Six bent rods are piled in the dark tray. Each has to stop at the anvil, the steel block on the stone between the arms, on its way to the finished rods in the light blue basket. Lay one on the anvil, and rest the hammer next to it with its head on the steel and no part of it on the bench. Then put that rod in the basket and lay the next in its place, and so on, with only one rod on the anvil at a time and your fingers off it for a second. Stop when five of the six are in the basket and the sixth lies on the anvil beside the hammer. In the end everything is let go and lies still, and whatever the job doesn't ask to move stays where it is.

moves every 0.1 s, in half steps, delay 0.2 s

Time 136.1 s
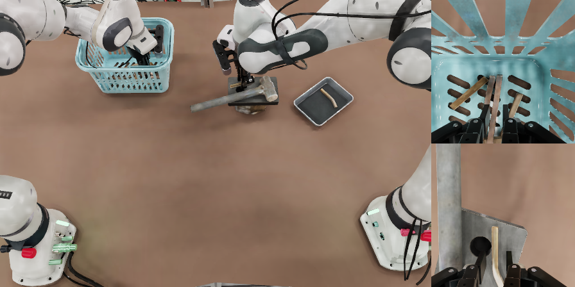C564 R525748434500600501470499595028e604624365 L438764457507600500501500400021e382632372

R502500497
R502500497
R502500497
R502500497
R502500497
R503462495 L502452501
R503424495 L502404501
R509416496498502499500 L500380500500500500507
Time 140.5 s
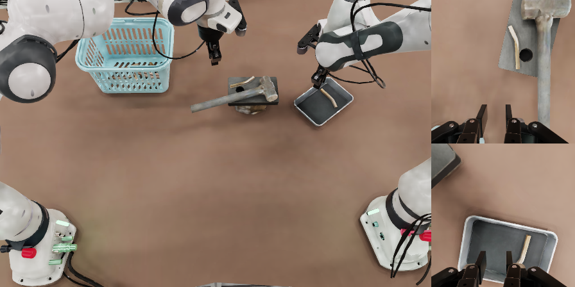C564 R592745430503600498563500578028e626606344 L502722437506600502523501403028e406632361

R544504512504522505500 L579526507500494500500
R539502513504520505500 L572526508
R533500515504518505500 L563526512500494500500
R530498516502516504500 L556524515
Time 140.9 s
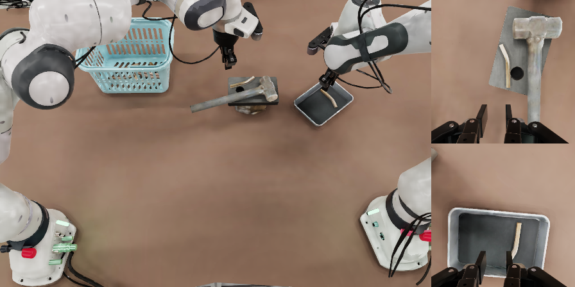C564 R600748430503600498572499569028e628606344 L513724434505600502525501403028e413638362

R526498515502514504500 L552522514
R520496517504510505500 L545520515
R515496518504508505500 L539520513
R512494519504508505500 L533518515500496500500
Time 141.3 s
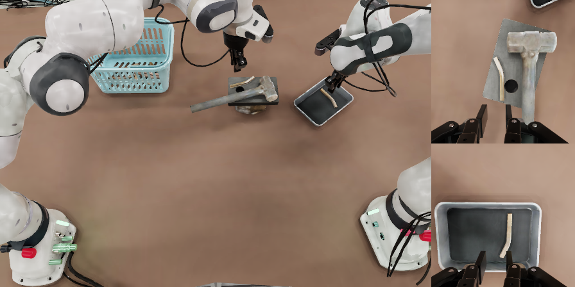C564 R606750429502600498577499563028e629606345 L520725433505600502527501404028e419644362

R510494518502508504500 L531518514
R509494519502508504500 L531518514
R511494521503508502500 L531518511
R507494520503506502500 L525518513
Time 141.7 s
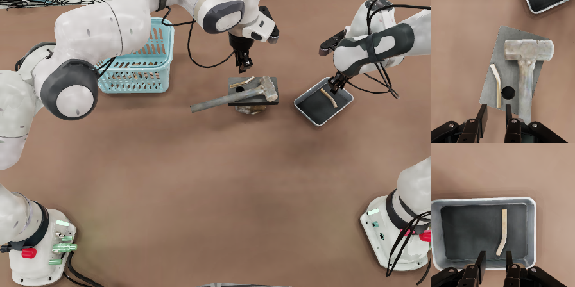C564 R608751429502600498579500561028e629606345 L523726433505600502528500404028e422648362

R502492520 L520518514
R499492521 L512516514
R498490522 L510516515
R498490522 L508514514
